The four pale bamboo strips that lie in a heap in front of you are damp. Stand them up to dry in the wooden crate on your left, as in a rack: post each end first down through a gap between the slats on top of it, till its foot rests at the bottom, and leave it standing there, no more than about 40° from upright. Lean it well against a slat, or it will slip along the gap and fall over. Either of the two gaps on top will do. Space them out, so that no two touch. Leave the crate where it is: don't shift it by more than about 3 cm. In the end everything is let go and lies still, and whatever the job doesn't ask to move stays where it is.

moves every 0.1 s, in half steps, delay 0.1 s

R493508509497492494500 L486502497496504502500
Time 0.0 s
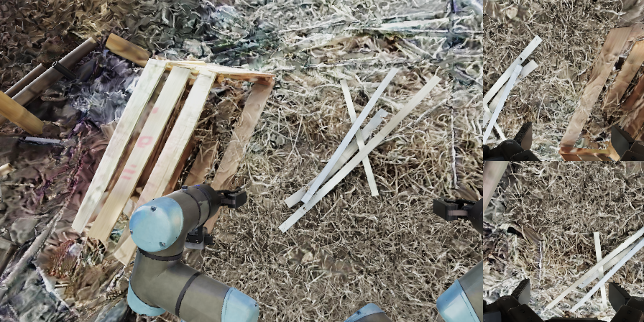C563 R571686300504588547400499509087 L442684315505588547401499514088

R483518518497484488500 L471504495491508507500
R463540539494462474500 L436508482479518512500
R449554555491448465500 L413510474471526515500
R434568570488436455500 L390508460465534509500
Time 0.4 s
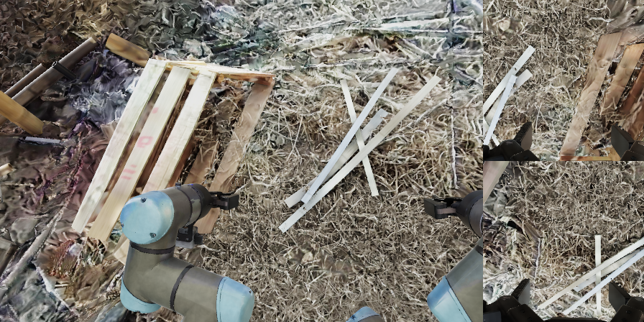C563 R565692306507589545401512490087 L433686312504593536403495523088

R432570572488436453500 L388504456466536503500
R428574575490434451500 L389498446469538491500
R428574575490434451500 L392496441473536484500
R426576575489436449460 L398488437482534476500
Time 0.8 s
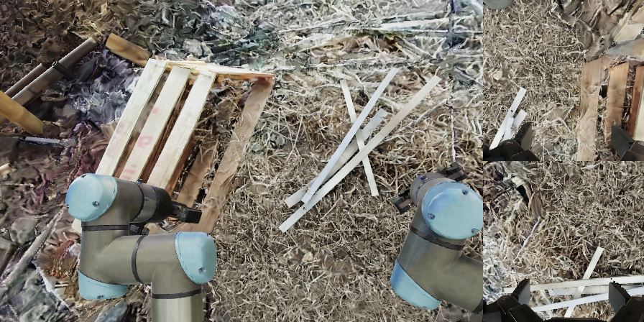C563 R553704319516589543421538452087 L413686303512598516411504545088

R426576575489438449460 L400484437488532473500
R426576575489438447460 L404476434499530466500
R426576577489438447474 L406472432505528463500
R424576575489438445489 L406466432519522462500
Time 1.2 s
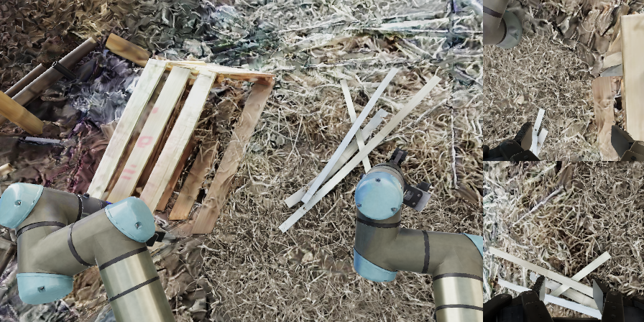C563 R540718333528584546461554425046 L396682291533594508424522561088

R424578575489440445500 L408464432525518462500
R426578571489440445500 L405460430537512467500
R428578571489440445500 L405456428541508468500
R432576568489440443500 L403454426550502475500
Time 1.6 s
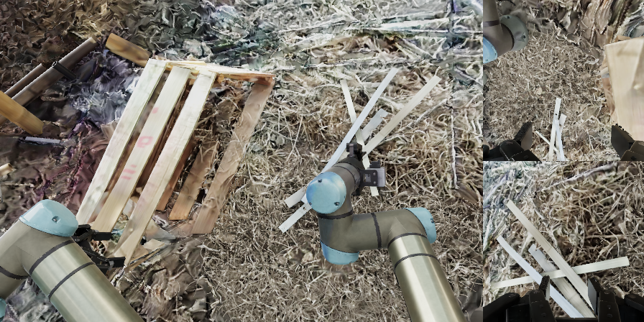C563 R528730345536577552504555416046 L381676280552583518434525571088

R436576568489442443500 L403454424552500479500
R443574563489444441500 L413460429549494490500
R447574559489444441500 L422466435544492494500
R462568548489450445500 L448476454530492499500
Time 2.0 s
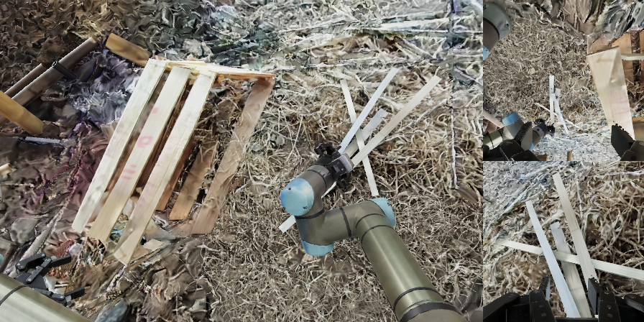C563 R517743356542567561551539423046 L365668267560568543436509576088

R475562538490456451500 L461484467522496500500
R490542523493472464500 L485492485508498501500
R493528515494480476500 L491498493
R497510506497492490500
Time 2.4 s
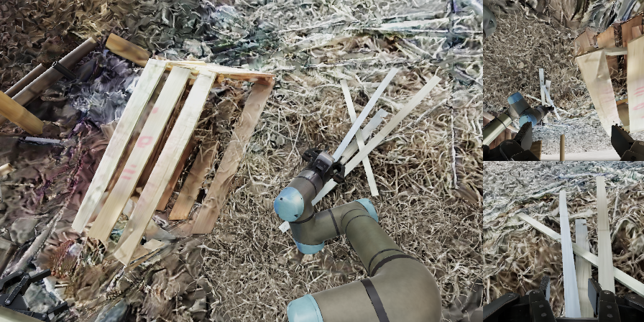C563 R513753363544558569577516438046 L358665261559562552433500575088

R498506504498496496500
hold
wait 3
R505522506
R507544511
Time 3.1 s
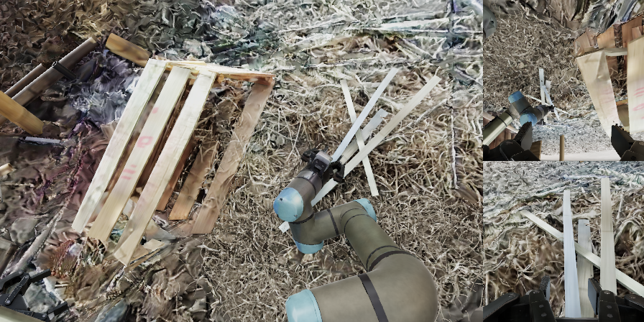C563 R513755363543558569578514439046 L358665261559562552434500575088

R510560517
R510560517
R509548513
R507538509
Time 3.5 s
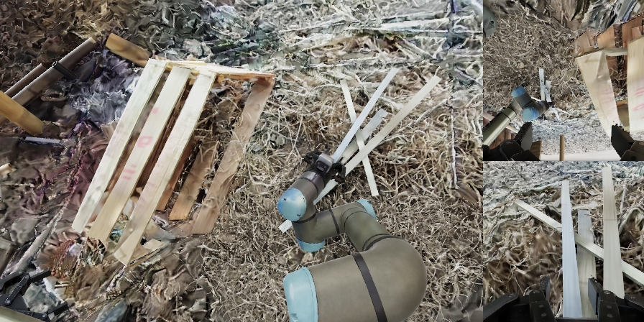C563 R515765366543558569578514439046 L358665261559562552434500575088

R503522506502498498460
R503516506502498498460
R500506502500498498460
R499500494498498500469
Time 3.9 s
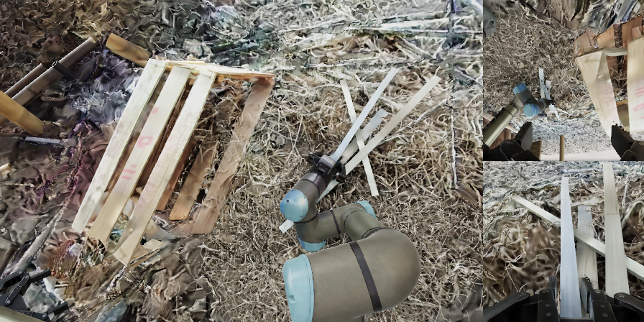C563 R515767366544557569578514439021 L358665261559562552434500575088

R498502498498498500478
R500502498498498500478
R502500498500500500478
R500482498
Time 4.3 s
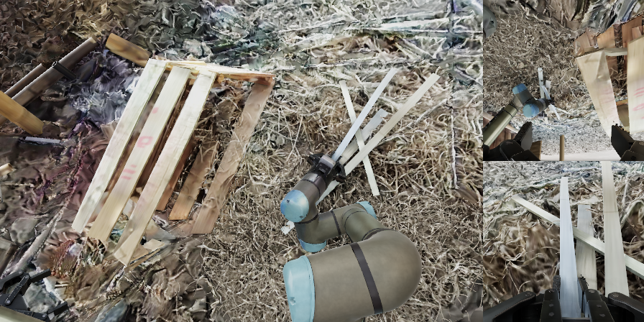C563 R515768366543558569578514440021 L358665261559562552434500575088

R500466500
R500434500
R500414502
R500410502
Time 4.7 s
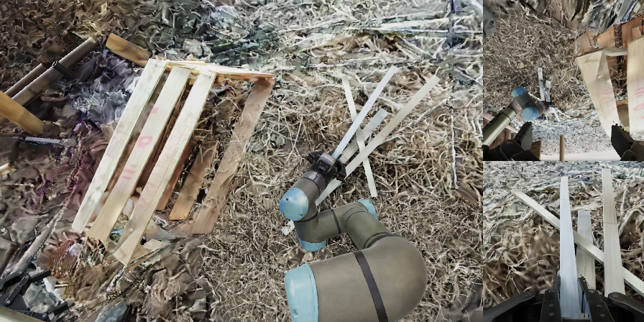C563 R515761366543558569578514439021 L358665261559562552434500575088

R500424502
R500458500
R500478502
hold
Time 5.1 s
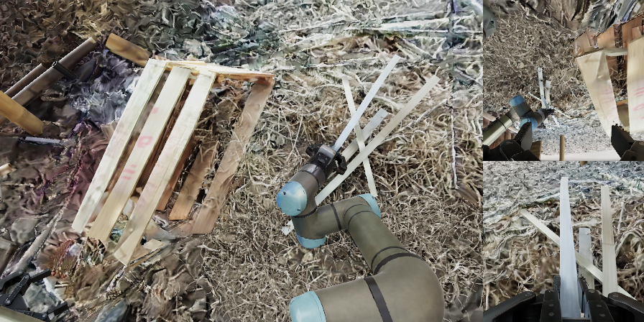C563 R515750366543558569578514439021 L358665261559562552434500575088

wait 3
R494482501503502506490
R490464501505502512490
R467422509510504527490
R449396517515506539490
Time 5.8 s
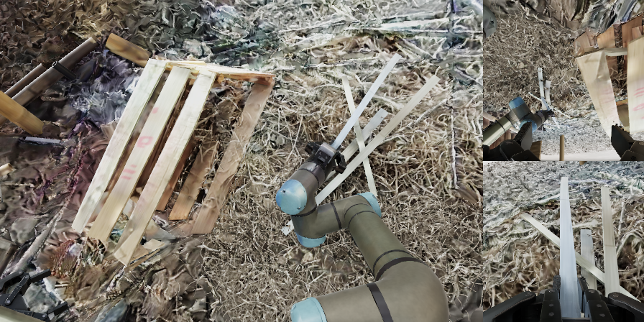C563 R513744367540559570577520439021 L358666261559562552434500575088

R422376525518506547490
R406380526516504547490
R394382525514502545490
R392384524512502545490
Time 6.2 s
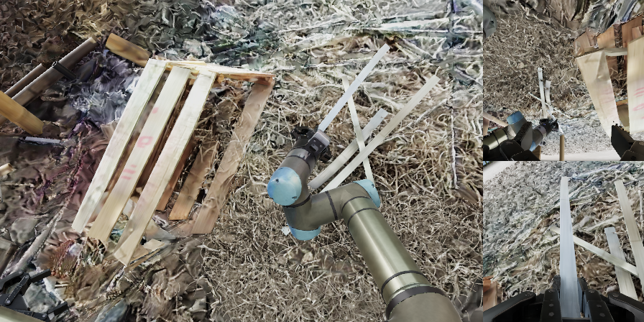C563 R498722371525561575565547440021 L358666261559562552434500575088

R389384520510500543490
R387384518508500543490
R389384512506498542490
R388384508506498542490
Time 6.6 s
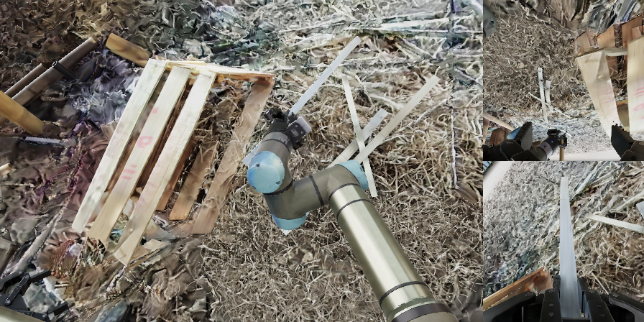C563 R481705375511562578552564443021 L358666261559562552434500575088

R390380502504496542490
R389380498502496542490
R395378489502494542490
R394378485502494542490
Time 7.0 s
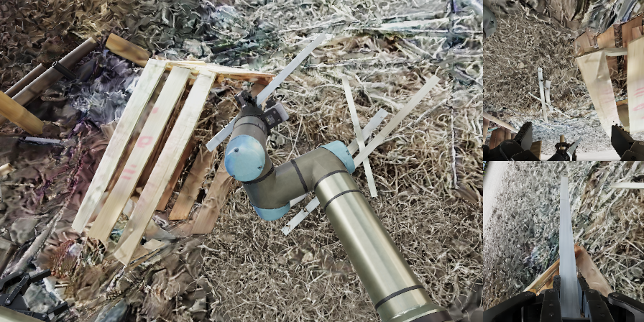C563 R458681375491560579532577445021 L358666261559562552434500575088

R400378477500494542490
R399376473498494542490
R402378464498494540490
R404374458498492540490
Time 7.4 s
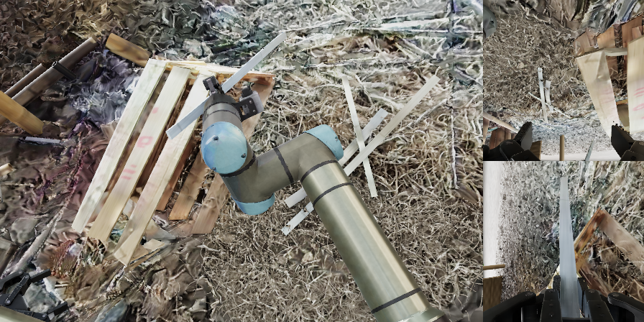C563 R440659371472556578513583446021 L358666261559562552434500575088

R407378450496492541490
R411380446492492541490
R412382438488496541490
R414384431483496540490
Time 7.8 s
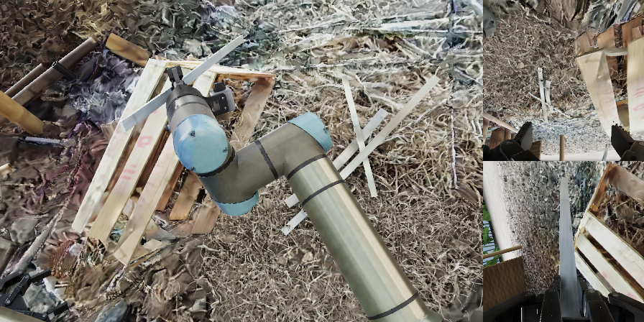C563 R424636361455550575495582443021 L358666261559562552434500575088

R417400427472496543490
R423410424464496543490
R438434435461498538490
R451452446465498531490
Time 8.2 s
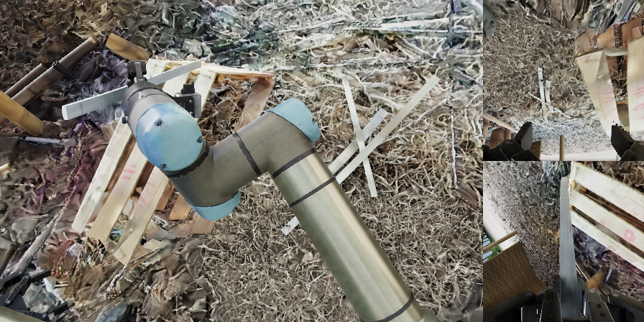C563 R411619348441550564477565428021 L358666261559562552434500575088

R471474466474498520490
R480482476481498514490
R491494491490500505490
R496500496
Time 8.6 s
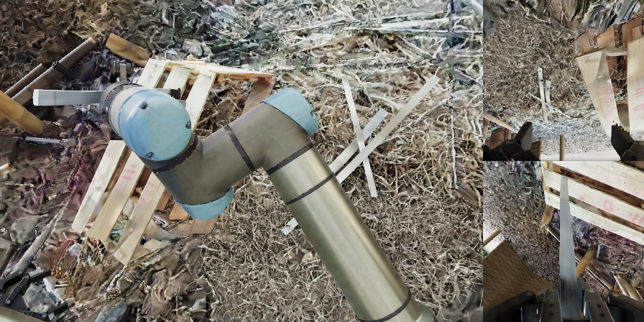C563 R407615343436551557472553420021 L358666261559562552434500575088

hold
hold
hold
hold
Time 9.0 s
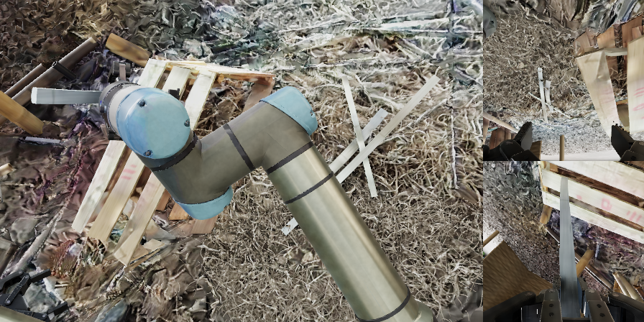C563 R406615343436552556471552420021 L358666261559562552434500575088

R501512510
R502524520
R507538536498498502490
R510544545
R510548549494496503490
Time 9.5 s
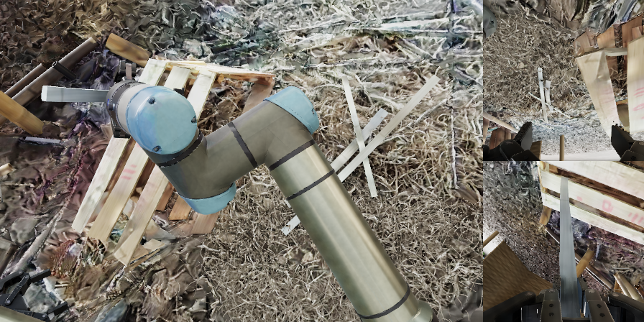C563 R407619347435551556471551419021 L358666261559562552434500575088

R504548548492496503490
R502556550488496505490
R503562552488496505490
R506576568483494508490
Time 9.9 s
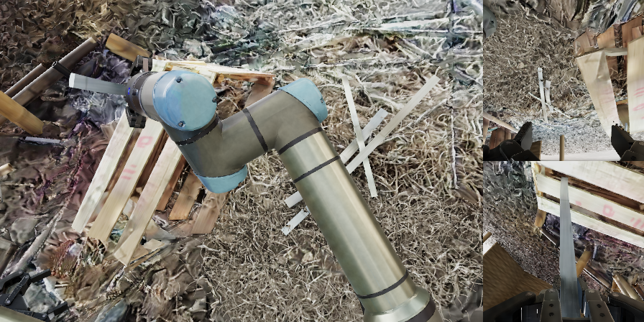C563 R408629356432553551472545415021 L358666261559562552434500575088

R507584580479492510490
R510596595475490512490
R511596597475490512490
R509600602475490512490
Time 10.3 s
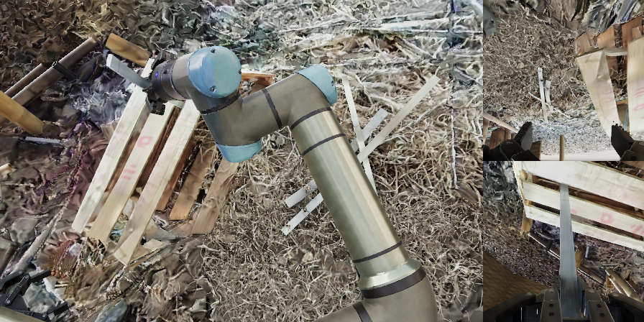C563 R410645371426554539474531408021 L358666261559562552434500575088

R507602602475490512490
R508606596477490512490
R510610593479492512490
R509614580485492513490
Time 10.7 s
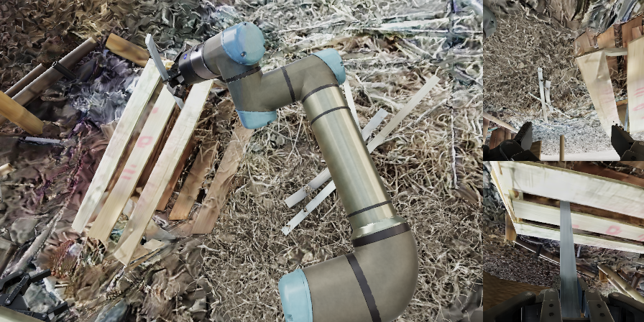C563 R411663388419553527478515404021 L358666261559562552434500575088

R506616572487492515490
R500602550493494511490
R493590537495496507490
R488564519
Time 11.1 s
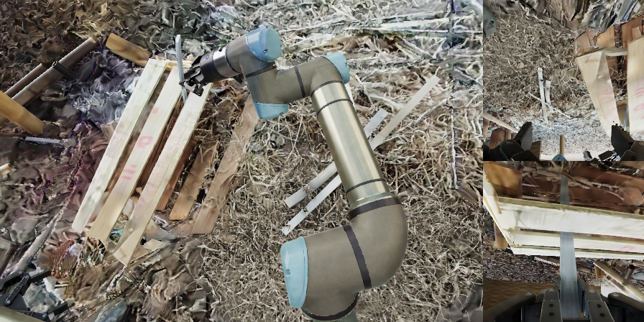C563 R412680398415549521480507402021 L358666261559562552434500575088

R485556513
R487538507
R488534505
R492522503
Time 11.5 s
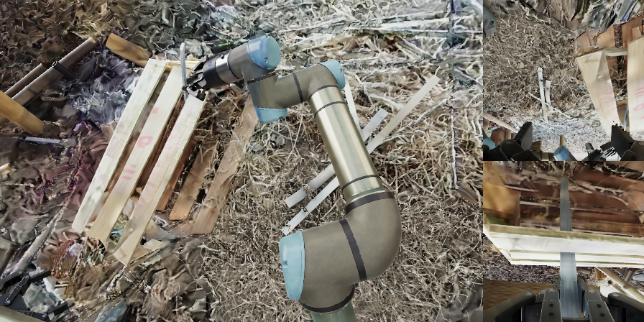C563 R409689400415548520481507402021 L358666261559562552434500575088

R494518503
R496514502500500500529
R496512502500500500529
R498510502500500500529
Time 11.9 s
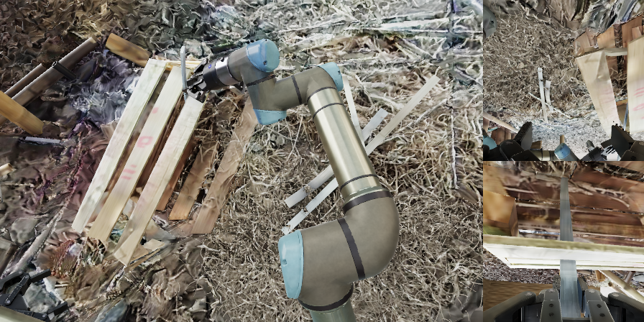C563 R408691401415548520481507402029 L358666261559562552434500575088

R498508502500500500521
R500504502500500500510
hold
R500504500
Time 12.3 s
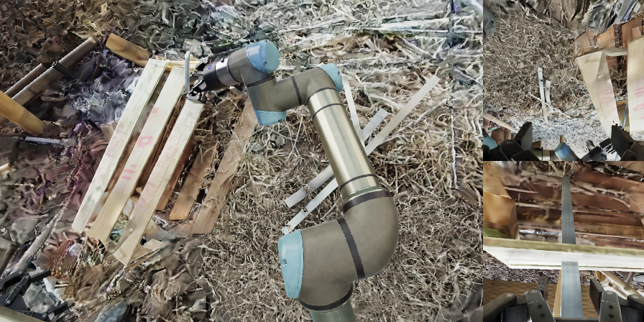C563 R408691401415548520481507402050 L358666261559562552434500575088

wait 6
R514494497
R530482493
R555466487
R569452484
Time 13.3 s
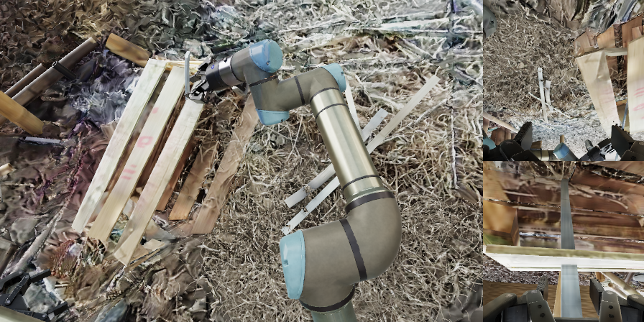C563 R412690400415548520481506402050 L358666261559562552434500575088

R596444477485514493500
R612438474469530487500
R632456472452544482500
R638482476448544482500
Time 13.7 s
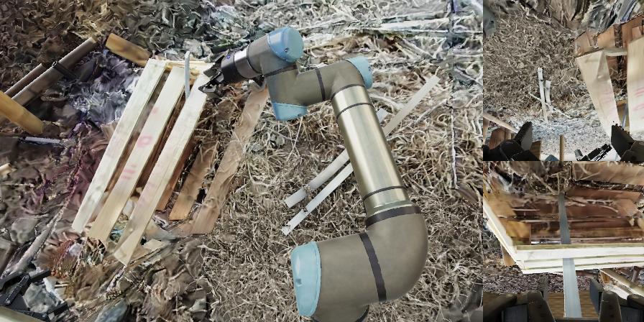C563 R428682396420555523470495405050 L358665261559562552434500575088

R645516477446544485500
R645530477446544485500
R643548477447542487500
R641552480449540486500
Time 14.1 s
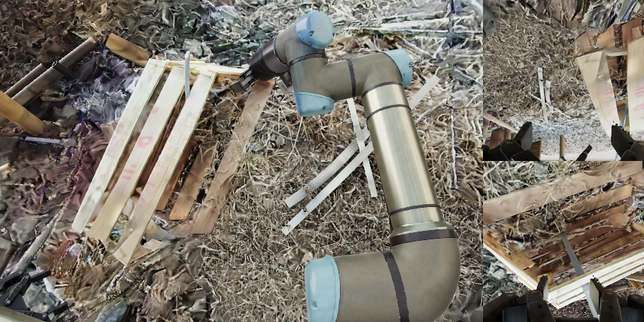C563 R454686392432570522444470423050 L358666261559562552434500575088

R639562482449540488500
R637566480449540488500
R635572480449540488500
R635574480451540488500
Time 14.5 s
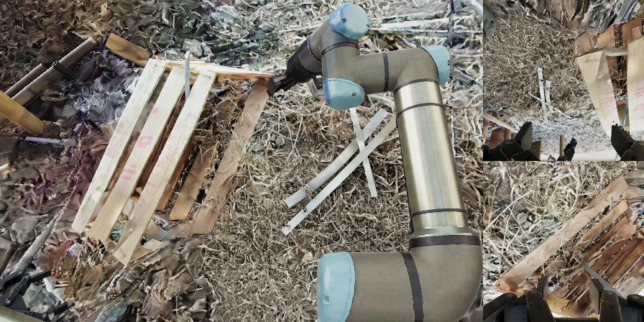C563 R482699388443582511423453456050 L358666261559562552434500575088

R633580482451540488500
R633580482451540488500
R629586481449540490500
R629584483449540490500
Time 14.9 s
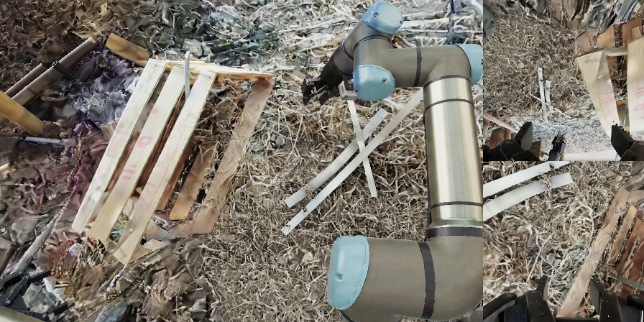C563 R505714385451587497413451492050 L358665261559562552434500575088

R625586481449542490500
R625586481449542488500
R619590479447542489500
R617592480447542489500
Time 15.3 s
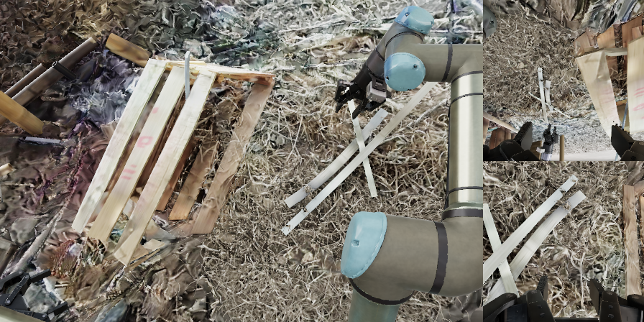C563 R528730381453586481414460530050 L358666261559562552434500575088

R605594479445546489500
R597594479443548489500
R569584484447544491500
R549576486451538490500
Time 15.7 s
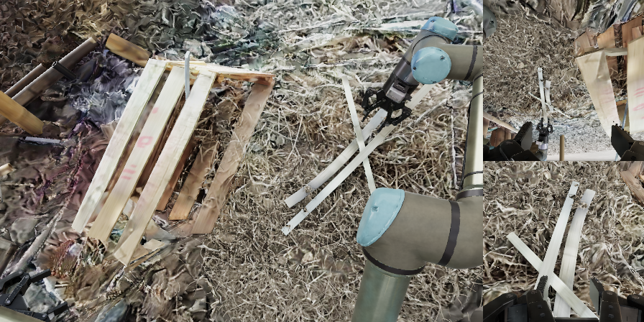C563 R545747377451580465425482564050 L358666261559562552434500575088

R523552490465526493500
R513534493475518494500
R504512498490508499500
R504504500
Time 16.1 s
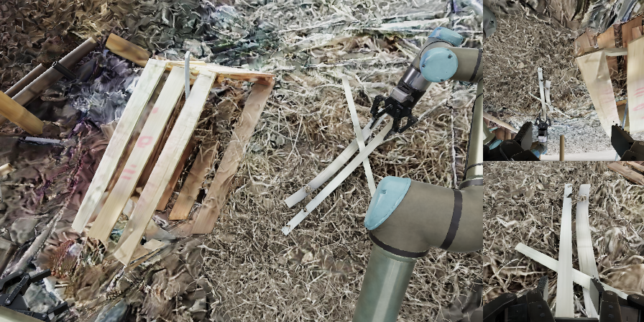C563 R547754375449575458434496575050 L358665261559562552434500575088

hold
hold
hold
hold
R494516497500500498489
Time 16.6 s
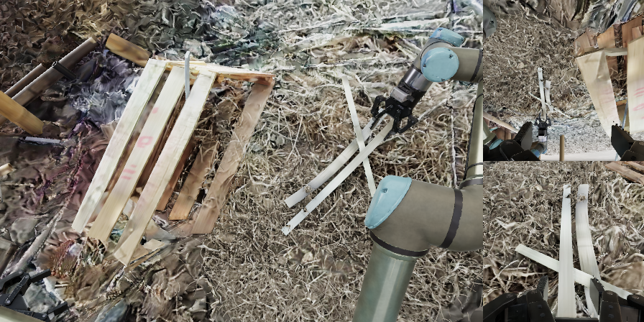C563 R548754375448575458435497576050 L358665261559562552434500575088

R487534491500500496489
R483548485500500496490
R483542485500502496500
R487536489
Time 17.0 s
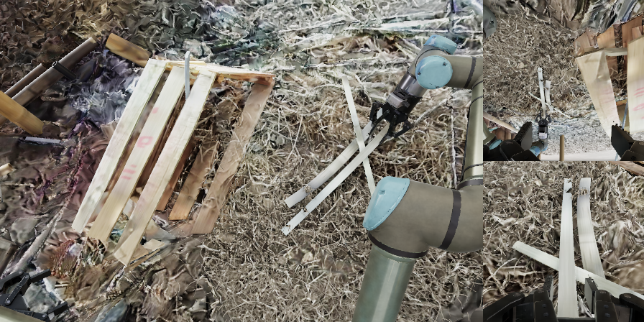C563 R546762373450575458434499576039 L358665261559562552434500575088

R489528493
R494520497
R496516496
R496510498
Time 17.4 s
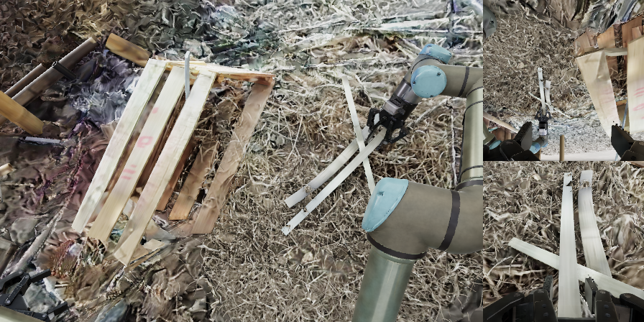C563 R544766372450575458435499576039 L358665261559562552434500575088

R496506498
R496504500500500500460
R498504500500500500460
R498502500500500500461
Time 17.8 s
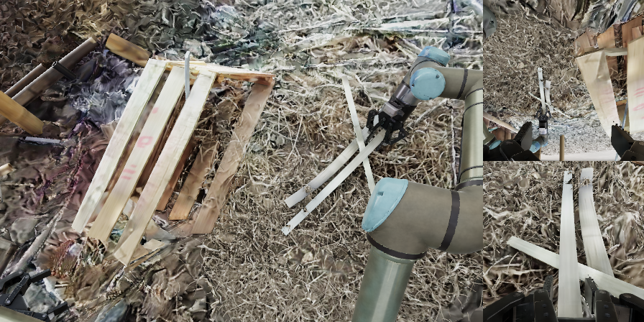C563 R544767372450575458435499576025 L358665261559562552434500575088

R498502500500500500475
R498500500500500500475
R498500500500500500475
R498484498
R498466498
R498434500
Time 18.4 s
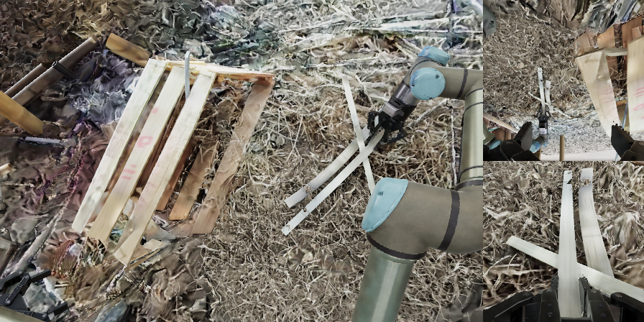C563 R544766372450575457435499576025 L358665261559562552434500575088

R500410502
R498410500
R498420500
R498454500
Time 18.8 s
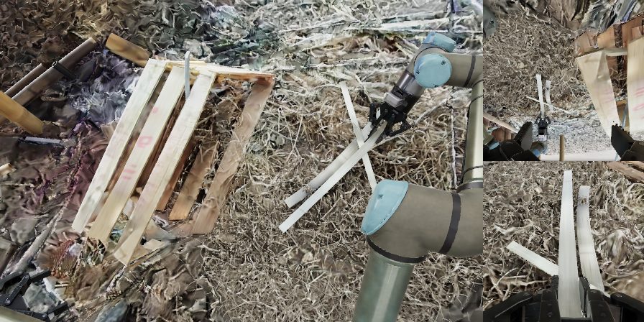C563 R544752372450575457435499576025 L358665261559562552434500575088

R498476502
R498496500
R498496500
R500496500
R500496500
R500496500
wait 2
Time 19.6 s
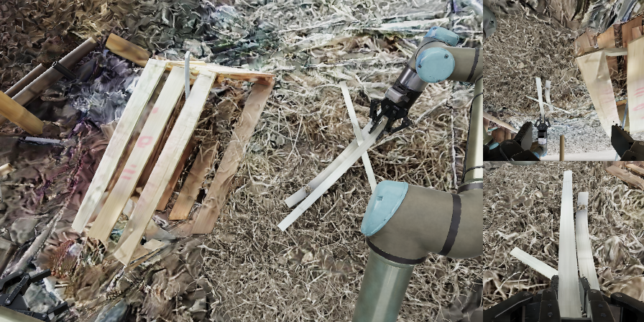C563 R544749372450575458435499576025 L358665261559562552434500575088

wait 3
R494484503508498497490
R490468503516496495490
R478426504533490491490
R468396505543486490490
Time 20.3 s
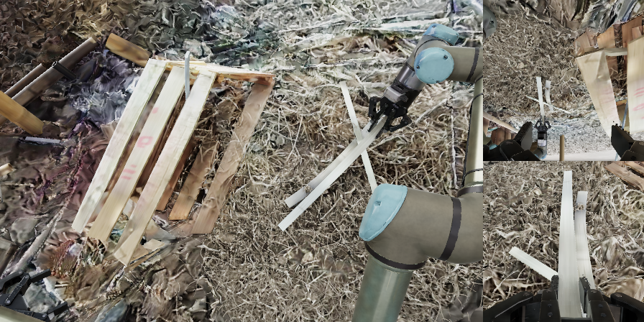C563 R543744373453580463433495574025 L358665261559562552434500575088

R448368505553480489490
R438364503551478491490
R426364501550474494490
R422366499548474494490
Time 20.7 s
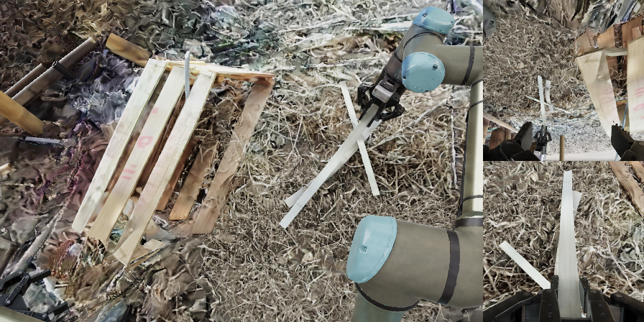C563 R533720373461591486424477560025 L358665261559562552434500575088

R413368496548472494490
R413370492547472492490
R411372490545470492490
R411374488543470492490
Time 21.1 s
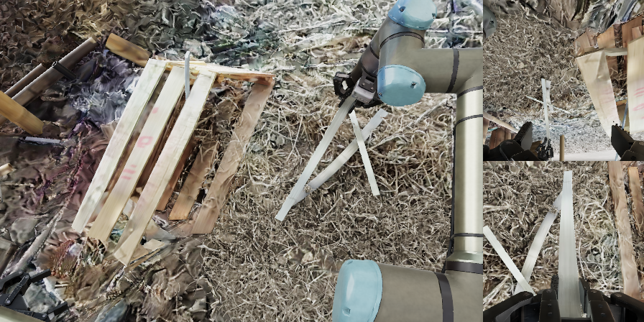C563 R517696372466594507414466538025 L358665261559562552434500575088

R410374484543466490490
R410374480545464488490
R410376476547462484490
R409378474547462482490
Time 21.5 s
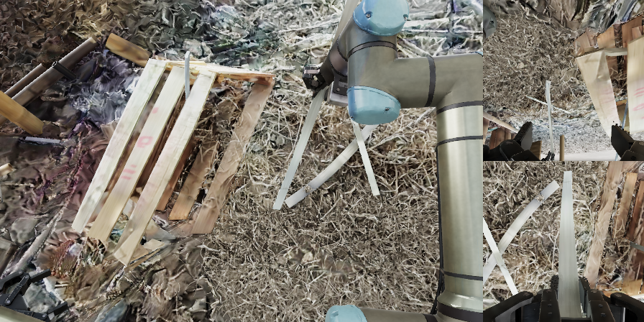C563 R501673369469591526406466508025 L358665261559562552434500575088

R411380470546462480490
R413380468546462478490
R412378464546462478490
R412380462544462478490
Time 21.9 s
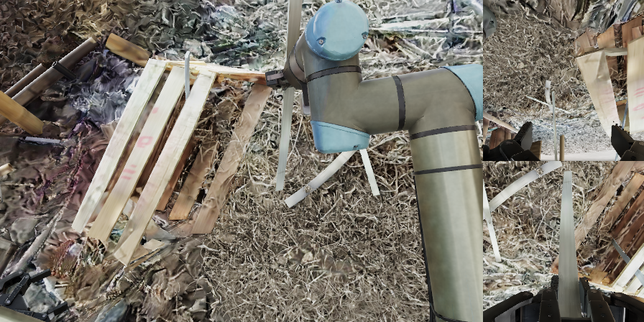C563 R485652363472585545404481478025 L358665261559562552434500575088

R412380458544462478490
R410380456542460478490
R407382452542462478490
R405382450540462478490
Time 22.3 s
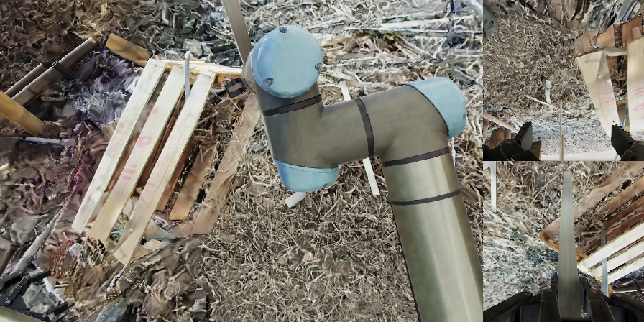C563 R469631356470575559412502453025 L358665261559562552434500575088

R403388446542462480490
R401390447541460482490
R393400445539460485490
R389398444539460487490
